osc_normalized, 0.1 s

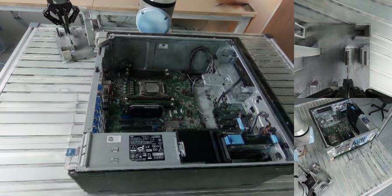R 58 -370 57, 0 1 -100, 37 -93 -1, 1. Camera 753 -122 494, -62 10 -78, 6 99 8

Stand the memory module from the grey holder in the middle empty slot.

[0.001, 0.001, 0.030, 0.000, 0.000, 0.000, 1.00]
